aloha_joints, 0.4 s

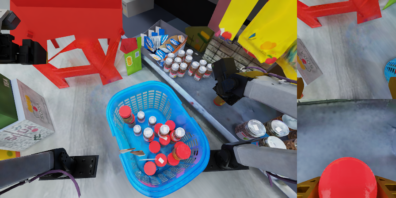R joints 7 76 42 -37 40 59, 270 -382 228, 34 -60 -72, -86 -51 2, 51. L joints 12 77 98 -83 6 11, 277 350 435, 47 0 -88, -2 -100 -1, 93. Camera -13 8 694, 49 -4 -87, -4 -100 2
[0.202, 1.345, 1.710, -1.451, 0.097, 0.197, 1.00, 0.121, 1.319, 0.738, -0.650, 0.693, 1.028, 0.55]

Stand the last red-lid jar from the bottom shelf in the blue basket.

[0.202, 1.345, 1.710, -1.451, 0.097, 0.197, 1.00, 0.119, 1.298, 0.738, -0.646, 0.704, 1.018, 0.11]
